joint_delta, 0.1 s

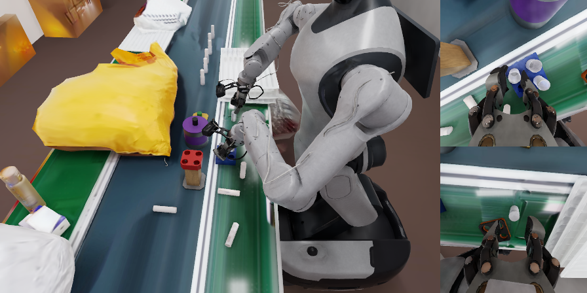R joints -83 -15 53 -128 -18 47 49, 274 -298 75, 25 0 -97, 0 -100 0, 53. L joints 41 -68 -6 -100 41 44 -50, 348 -30 56, 41 -27 -87, -54 -84 1, 25. Camera 357 755 919, 0 -69 -73, -100 1 0

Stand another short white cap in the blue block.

R500500500500500500500501 L507499493500506497495475
